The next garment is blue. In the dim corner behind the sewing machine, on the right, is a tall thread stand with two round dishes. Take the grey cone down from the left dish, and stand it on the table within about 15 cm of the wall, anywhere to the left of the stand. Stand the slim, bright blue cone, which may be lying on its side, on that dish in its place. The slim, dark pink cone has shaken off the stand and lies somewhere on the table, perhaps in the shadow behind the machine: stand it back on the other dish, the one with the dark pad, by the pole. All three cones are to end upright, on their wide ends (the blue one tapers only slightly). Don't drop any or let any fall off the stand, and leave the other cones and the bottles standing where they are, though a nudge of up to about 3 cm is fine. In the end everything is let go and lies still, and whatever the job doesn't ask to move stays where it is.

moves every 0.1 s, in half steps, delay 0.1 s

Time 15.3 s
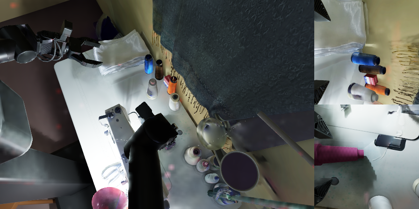C566 R508696295513598515578480559074e488588216 L436675390580557518520503402104e337593322

R487496505485502493500
R490494498486502491500
R487496499486502491500
R490498502494502495500
R495498506
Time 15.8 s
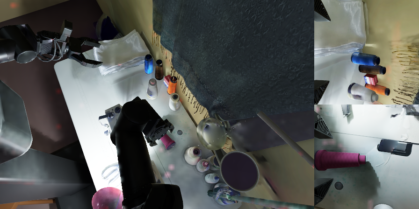C566 R504695295520598502578483560074e488590225 L436675390580557518520503402104e337593322

hold
hold
hold
R511508501495500506500
R517516501490500513500
R524526505491502509494
